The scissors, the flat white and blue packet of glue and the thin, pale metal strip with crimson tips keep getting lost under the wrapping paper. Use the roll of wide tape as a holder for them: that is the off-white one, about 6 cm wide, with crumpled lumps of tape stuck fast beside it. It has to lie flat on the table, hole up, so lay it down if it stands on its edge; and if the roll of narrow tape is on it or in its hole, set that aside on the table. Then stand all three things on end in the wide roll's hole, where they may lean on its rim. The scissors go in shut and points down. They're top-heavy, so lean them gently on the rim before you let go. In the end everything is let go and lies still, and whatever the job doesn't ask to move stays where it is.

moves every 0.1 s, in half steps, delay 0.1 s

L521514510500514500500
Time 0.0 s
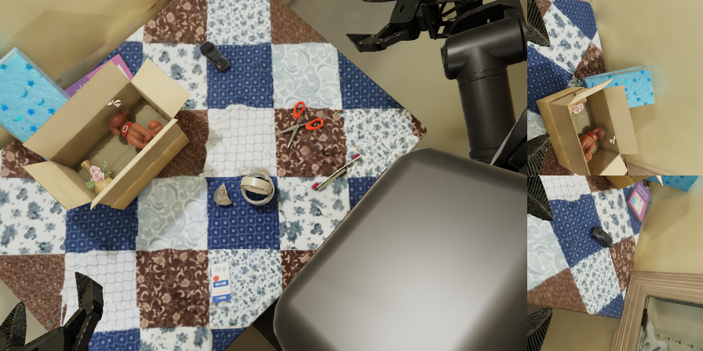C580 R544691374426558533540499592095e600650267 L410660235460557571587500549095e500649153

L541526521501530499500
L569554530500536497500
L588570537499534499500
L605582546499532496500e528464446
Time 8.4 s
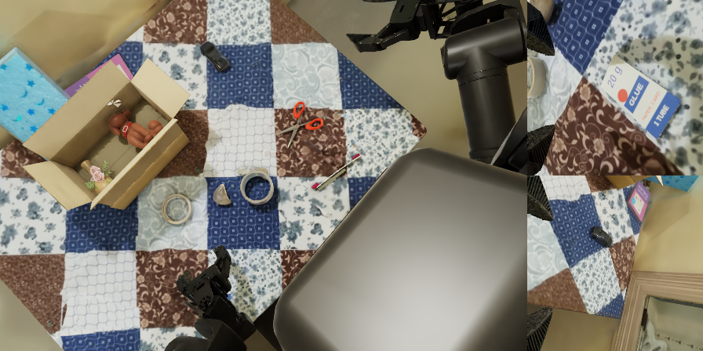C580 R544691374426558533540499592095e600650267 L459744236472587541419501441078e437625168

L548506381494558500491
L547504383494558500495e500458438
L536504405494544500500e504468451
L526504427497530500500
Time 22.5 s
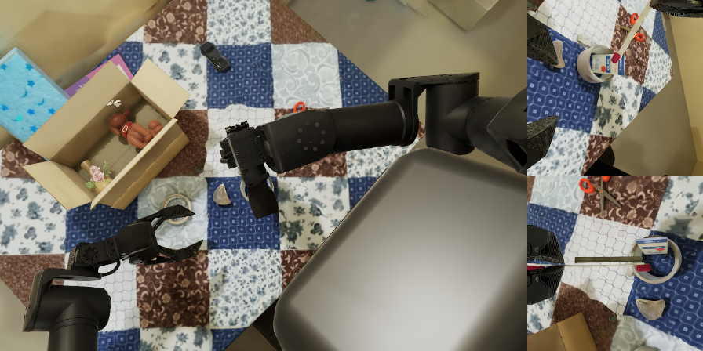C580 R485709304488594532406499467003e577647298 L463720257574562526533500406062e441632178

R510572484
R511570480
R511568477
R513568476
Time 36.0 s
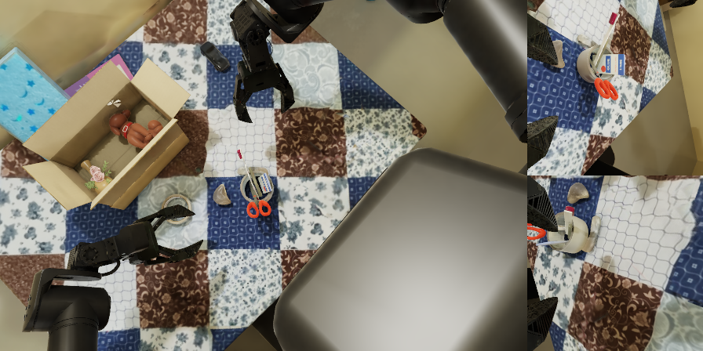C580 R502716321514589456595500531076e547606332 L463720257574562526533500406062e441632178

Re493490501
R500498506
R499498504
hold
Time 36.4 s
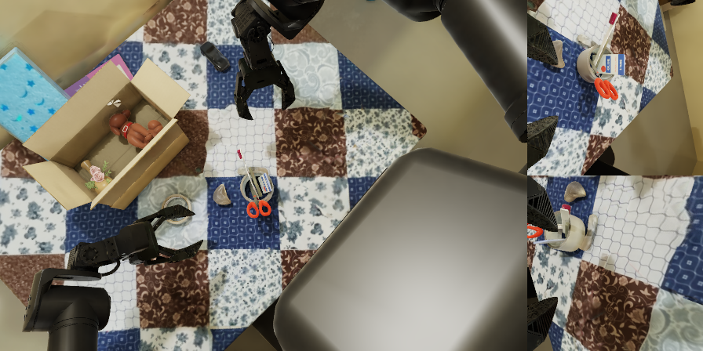C580 R502716322514589456595500531076e546605331 L463720257574562526533500406062e441632178

hold
hold
hold
hold
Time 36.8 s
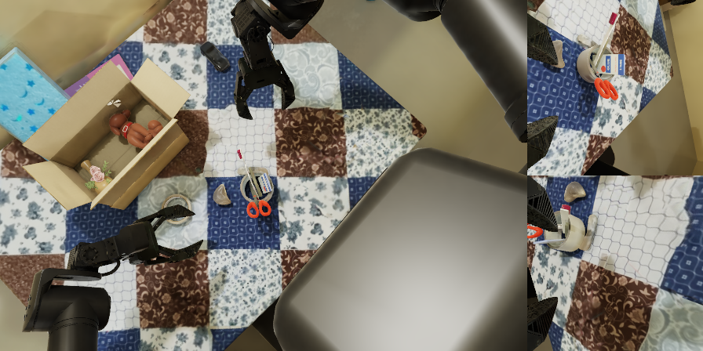C580 R502716322514589456595500531076e546605331 L463720257574562526533500406062e441632178

hold
hold
hold
hold
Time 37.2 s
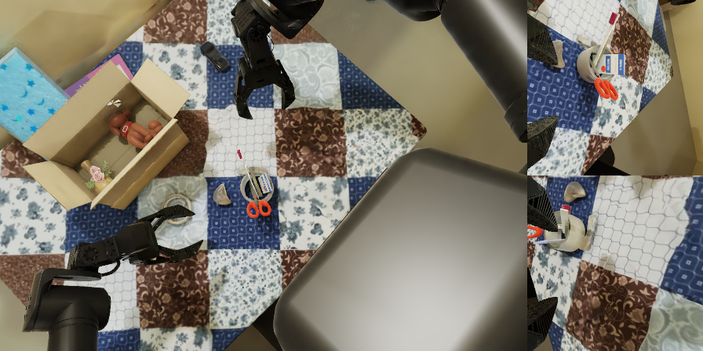C580 R502716322514589456595500531076e546605331 L463720257574562526533500406062e441632178

hold
hold
hold
hold
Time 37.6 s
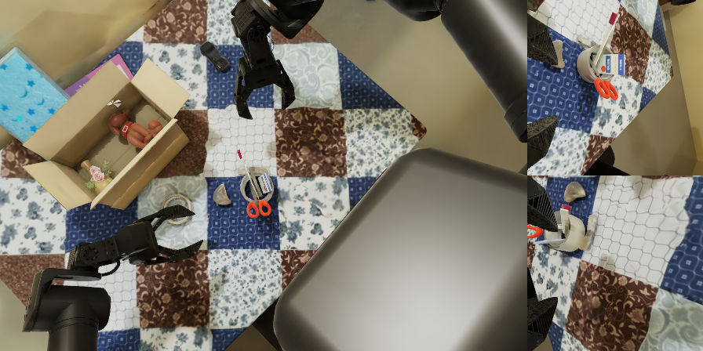C580 R502716322514589456595500531076e546605331 L463720257574562526533500406062e441632178

done
